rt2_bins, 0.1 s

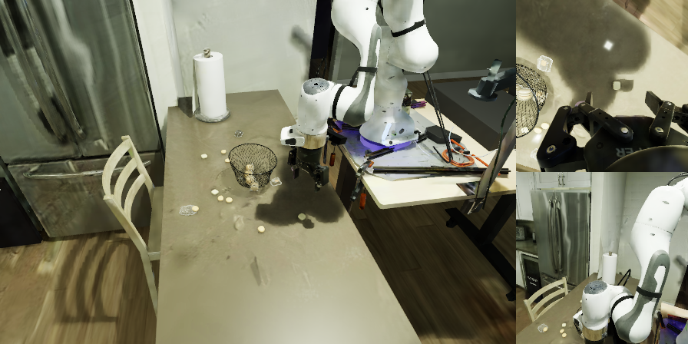R 368 247 130, -2 0 -100, -52 85 1, 88. Camera 658 1011 823, -13 -77 -62, -99 17 0

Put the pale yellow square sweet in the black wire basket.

0 128 130 122 128 128 128 0
